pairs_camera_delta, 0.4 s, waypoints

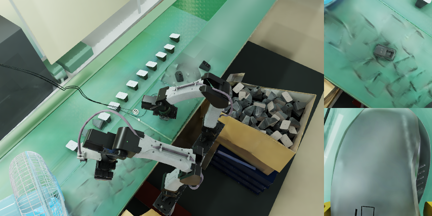R 20 25 1283, 8 18 98, 98 17 -12, 64. L -218 190 882, -47 40 79, 2 -89 45, 93. Camera 1167, 0 -51 -86

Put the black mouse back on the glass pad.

R: position x=+2 y=+4 z=+10 rotation rx=+0.8 ry=+0.0 rz=+0.6 grip=-6 | L: position x=+0 y=+0 z=+0 rotation rx=+0.0 ry=-0.1 rz=+0.0 grip=+1
